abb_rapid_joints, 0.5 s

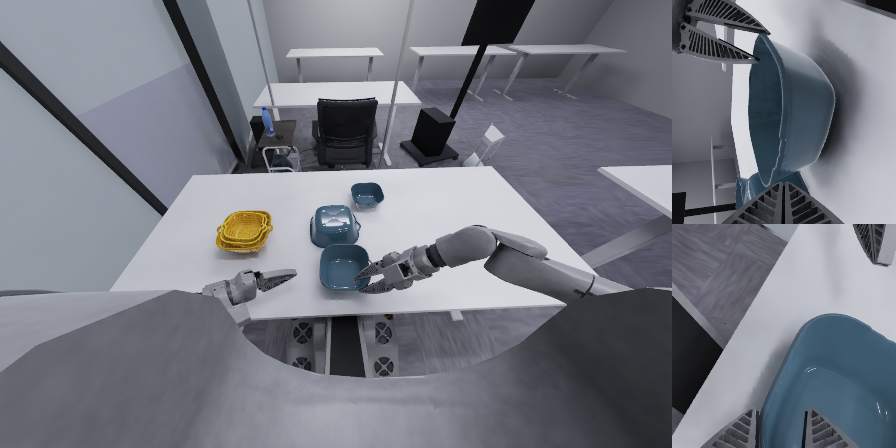R joints -91 -64 -14 -132 -9 -1 55, 121 -52 83, 3 65 -76, 87 36 34, 30. L joints 115 47 -14 -100 82 -51 31, 151 170 98, 47 -82 -31, -16 27 -95, 0. Base. Head 0 51. Camera -113 25 672, 63 0 -77, 0 -100 -1
T_ROB_R: MoveAbsJ [-91.5,-64.3,-14.3,-131.8,-8.7,-1.2,54.7], vmax, fine, tool0;
T_ROB_R: g_MoveTo 29.9;
T_ROB_L: MoveAbsJ [115.4,47.4,-14.0,-99.8,82.4,-51.3,31.3], vmax, fine, tool0;
T_ROB_L: g_MoveTo 0.0;
Set_base [0.0,0.0,0.0];
Set_head [0.0,50.6];

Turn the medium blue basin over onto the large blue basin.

T_ROB_R: MoveAbsJ [-117.2,-64.0,12.0,-124.1,-21.0,30.1,33.7], vmax, fine, tool0;
T_ROB_R: g_MoveTo 0.0;
Set_head [0.0,50.5];
